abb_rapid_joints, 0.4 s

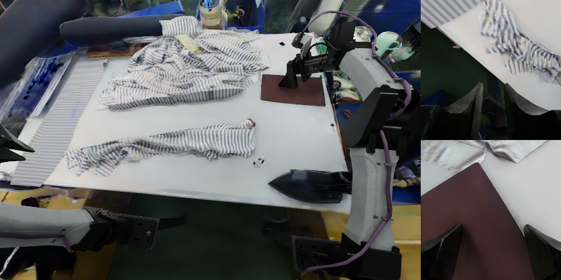R joints -2 159 144 -42 -44 -42, 615 -217 23, 41 69 -60, 82 -56 -7, 81. L joints 60 98 89 -72 7 9, 170 565 167, 19 8 -98, 77 -63 10, 27. Camera 72 2 566, 40 11 -91, 11 -99 -7
T_ROB_R: MoveAbsJ [-1.7,159.4,144.4,-41.8,-44.3,-41.5], vmax, fine, tool0;
T_ROB_R: g_MoveTo 80.9;
T_ROB_L: MoveAbsJ [60.2,97.8,89.4,-71.8,7.4,8.5], vmax, fine, tool0;
T_ROB_L: g_MoveTo 27.5;

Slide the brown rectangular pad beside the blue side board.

T_ROB_R: MoveAbsJ [-2.8,156.7,142.3,-56.2,-47.2,-48.1], vmax, fine, tool0;
T_ROB_R: g_MoveTo 79.9;
T_ROB_L: g_MoveTo 28.3;
